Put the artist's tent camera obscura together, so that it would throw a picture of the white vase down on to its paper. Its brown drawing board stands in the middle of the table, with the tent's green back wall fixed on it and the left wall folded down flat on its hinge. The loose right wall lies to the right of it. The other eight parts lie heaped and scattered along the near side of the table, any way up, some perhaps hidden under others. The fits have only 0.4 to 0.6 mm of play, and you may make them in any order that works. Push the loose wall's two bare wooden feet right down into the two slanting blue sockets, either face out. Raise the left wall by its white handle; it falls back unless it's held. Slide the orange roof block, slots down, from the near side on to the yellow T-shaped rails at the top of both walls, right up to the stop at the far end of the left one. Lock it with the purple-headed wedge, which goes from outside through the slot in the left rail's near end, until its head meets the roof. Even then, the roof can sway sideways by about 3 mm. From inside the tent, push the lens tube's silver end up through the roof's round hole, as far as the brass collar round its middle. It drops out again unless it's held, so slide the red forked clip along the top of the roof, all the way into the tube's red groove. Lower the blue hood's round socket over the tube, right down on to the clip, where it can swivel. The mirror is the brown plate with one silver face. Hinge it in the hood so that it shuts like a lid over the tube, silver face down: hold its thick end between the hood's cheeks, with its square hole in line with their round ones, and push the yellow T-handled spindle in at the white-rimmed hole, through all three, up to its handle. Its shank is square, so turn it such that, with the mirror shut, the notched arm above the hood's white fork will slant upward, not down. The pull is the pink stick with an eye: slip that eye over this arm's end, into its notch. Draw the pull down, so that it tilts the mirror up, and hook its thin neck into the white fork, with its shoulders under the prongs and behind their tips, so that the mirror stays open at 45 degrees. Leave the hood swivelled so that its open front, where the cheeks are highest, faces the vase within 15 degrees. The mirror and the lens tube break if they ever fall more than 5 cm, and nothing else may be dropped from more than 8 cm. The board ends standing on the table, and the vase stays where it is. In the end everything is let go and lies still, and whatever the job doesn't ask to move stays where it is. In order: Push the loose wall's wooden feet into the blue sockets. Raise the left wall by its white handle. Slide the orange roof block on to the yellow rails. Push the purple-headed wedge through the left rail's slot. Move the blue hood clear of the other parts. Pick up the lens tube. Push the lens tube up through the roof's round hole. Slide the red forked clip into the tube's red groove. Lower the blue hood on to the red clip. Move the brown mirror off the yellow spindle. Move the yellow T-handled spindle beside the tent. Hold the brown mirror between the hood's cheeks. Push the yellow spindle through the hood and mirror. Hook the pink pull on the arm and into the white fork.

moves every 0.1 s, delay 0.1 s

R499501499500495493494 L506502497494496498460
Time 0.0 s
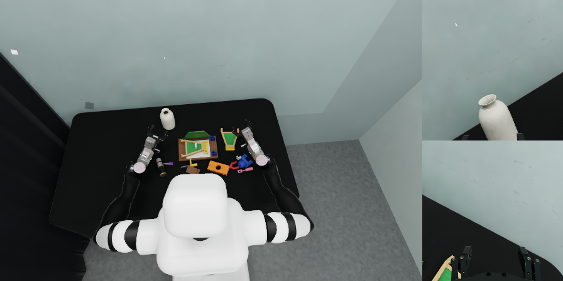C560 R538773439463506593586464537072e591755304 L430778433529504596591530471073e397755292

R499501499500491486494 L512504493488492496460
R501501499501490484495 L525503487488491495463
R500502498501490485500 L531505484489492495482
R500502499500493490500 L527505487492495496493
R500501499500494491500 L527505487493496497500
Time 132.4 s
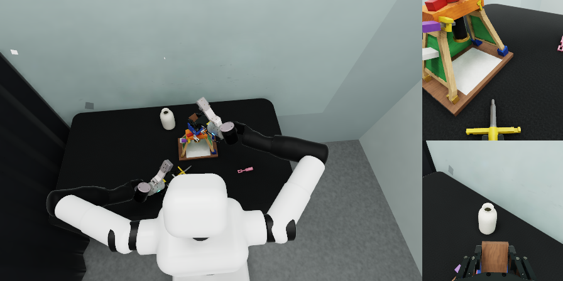C560 R478737422440547564571496570040e591693348 L460803378559556558570500429015e371710311

L501471503
L500488503
hold
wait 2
L499487504502500501490
L498475507505500502490
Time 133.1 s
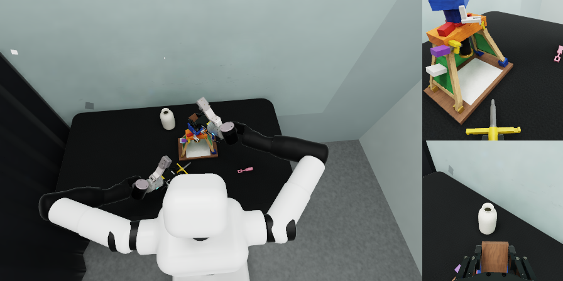C560 R478737422440547564571496570040e591693348 L460794378559555559570500429015e368705306

L498461513507501503490
L497455515507501503490
L499448519507500502490
L500447519506500501490
L503446522506500501490
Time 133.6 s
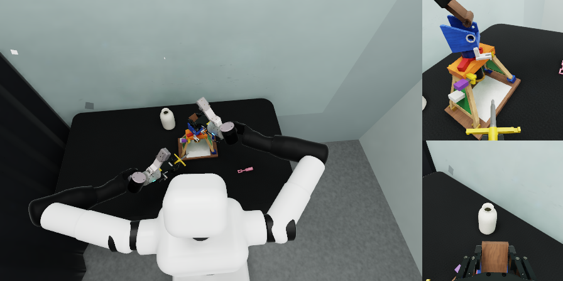C560 R478737422440547564571496570040e591693348 L458778383557553563570509429015e366700301

L504447524507500502490
L510455525507501502490
L514463525506501502490
L512479518504500501490e505503515
L508490511503500501490e504505509
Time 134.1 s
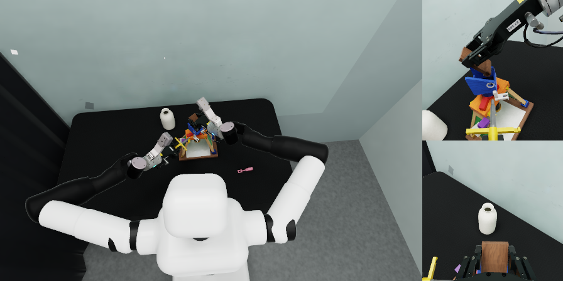C560 R478737422440547564571496570040e591693348 L462755395556549567569519430015e366696304

L506500505
L506499506
L506499506
L505499506501500500490
L503500503
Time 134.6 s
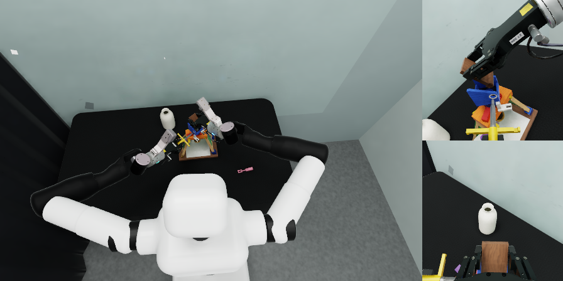C560 R478737422440547564571496570040e591693348 L465753399555548568569520430015e368697308

hold
hold
hold
R499501499501500501490
R499502499
R499504498500501500490
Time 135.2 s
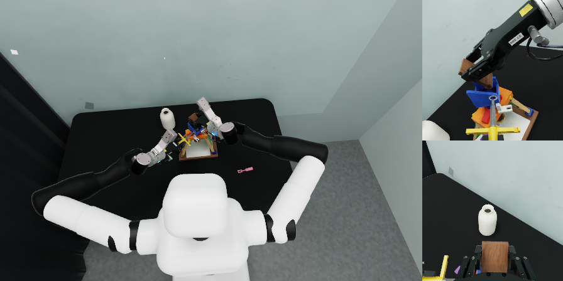C560 R477737422439546565571496570040e591694348 L465753399555548568569521430015e368697308

R500503499
R498503498
R499503499
R500503499
R501503500
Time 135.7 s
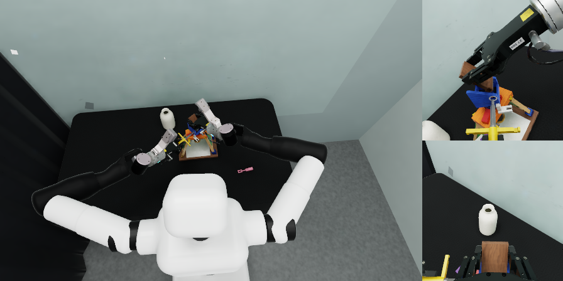C560 R477738422440546565572496569040e591694349 L465753399555548568569521430015e368697309

R501503500
R501503500
R501504500
R501506500
R500507500
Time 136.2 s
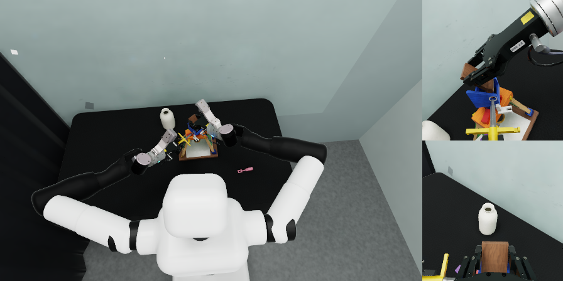C560 R477739422440546565572496569040e591695349 L466753399555548568569521430015e368697309

R500507500
R500506500
R500506500
R500506500
R500507500
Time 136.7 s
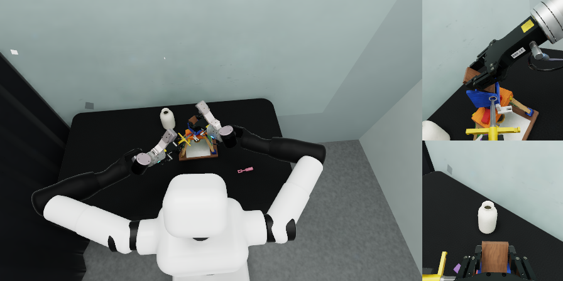C560 R477742422440546565572496569040e590696349 L466753399555548568569521430015e368697309

R500505499
R500502499
hold
hold
L500500500501500501490
R500500498 L501500500
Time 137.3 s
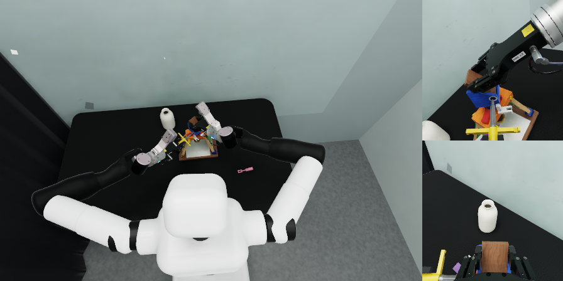C560 R477744422440546565572496569040e590696349 L465753399555547569569521430015e368697309

L501501499
hold
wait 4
L501501501501500501490
L501501502502501502490
L502501503
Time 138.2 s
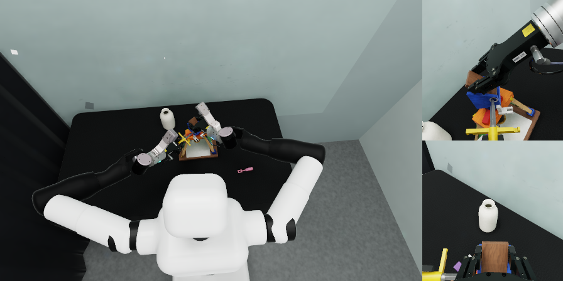C560 R477744422440546565572496569040e590696349 L466753400555547569568523430015e368697309

L503500504
L504500504
L504499504
L504499505
L504498505
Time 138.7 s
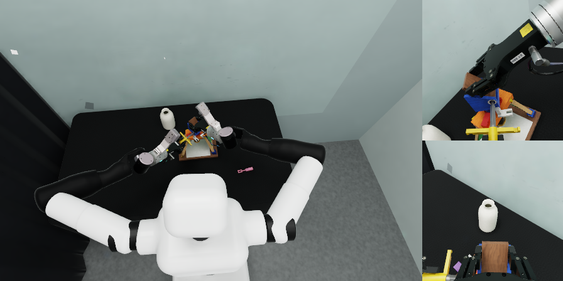C560 R477744422440546565572496569040e590696349 L467754401555547569567524430015e369697311

L504499505
L504499505
L504499505
L504499505
L505499506
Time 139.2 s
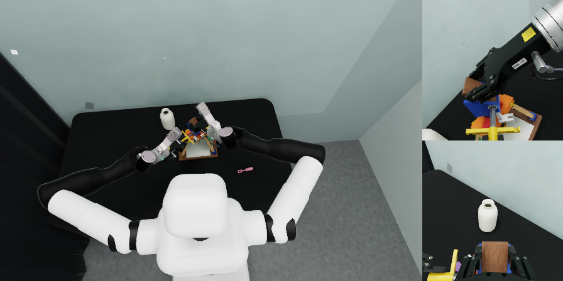C560 R477744422440546565572496569040e590696349 L469754403555547569567524430015e371697314

L506499507
L507499507
L507499507
L507499507
L506499507
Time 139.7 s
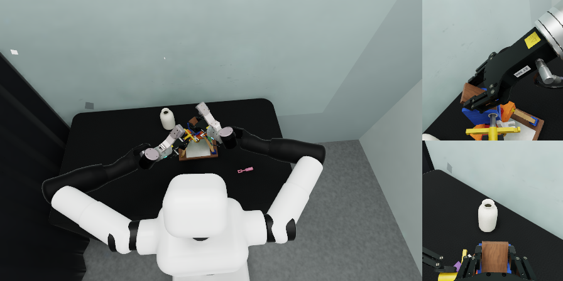C560 R477744422440546565572496569040e590696349 L472754406555547569567524430015e373698318

L504499505
L503499504
L503499503
L503499503
L503499503
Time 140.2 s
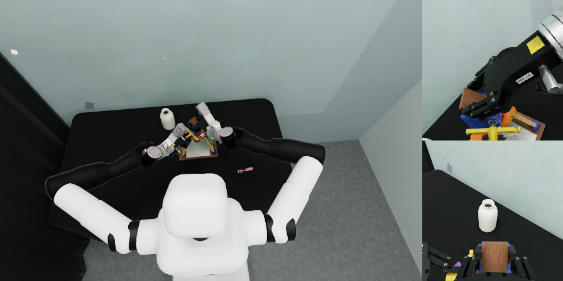C560 R477744422440546565572496569040e590696349 L474753408555547569567524430015e374698321

L503499504
L503499504
L503499504
L503500503
L502500502
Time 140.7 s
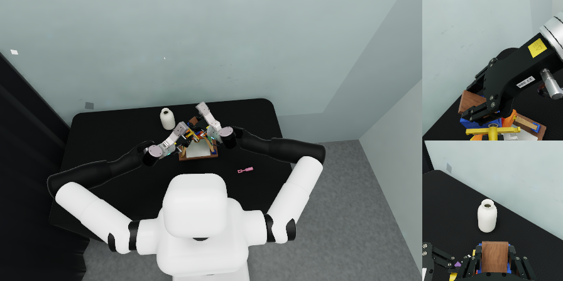C560 R477744422440546565572496569040e590696349 L475753409555547569567524430015e375698322

hold
L500500500
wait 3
L500500500499500500490
L500500500498500500490
L501499501
L502499502
